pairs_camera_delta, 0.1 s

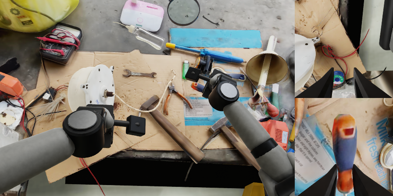R 226 -21 913, -4 20 98, 44 -88 20, 21. L -119 100 663, -6 43 90, -1 90 -43, 28. Camera 844, 6 -42 -90

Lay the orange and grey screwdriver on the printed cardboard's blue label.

R: position x=+1 y=+12 z=+12 rotation rx=+0.5 ry=+0.3 rz=+0.2 grip=-21 | L: position x=+0 y=+0 z=+0 rotation rx=+0.1 ry=+0.0 rz=+0.1 grip=+1
